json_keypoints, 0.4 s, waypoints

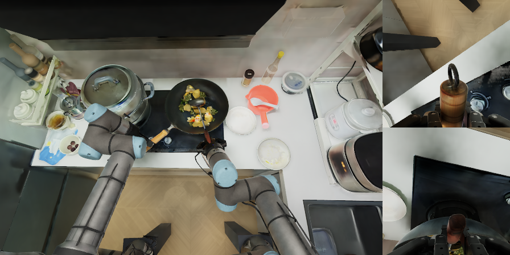R 514 -75 163, 61 11 -78, -18 98 -1, 22. L 509 197 153, -16 -49 -86, 55 67 -49, 33. Camera 268 -17 1007, 35 2 -94, -3 -100 -4
{"right": {"points": [440.0, -88.0, 256.4, 517.5, -95.9, 162.7, 509.9, -54.5, 162.4]}, "left": {"points": [528.2, 255.3, 256.2, 523.2, 214.5, 140.3, 493.9, 178.6, 166.4]}}

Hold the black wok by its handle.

{"right": {"points": [438.3, -79.6, 250.8, 513.0, -77.0, 156.5, 509.4, -57.2, 156.3]}, "left": {"points": [528.5, 255.4, 256.1, 513.9, 203.3, 148.5, 502.8, 189.7, 158.5]}}
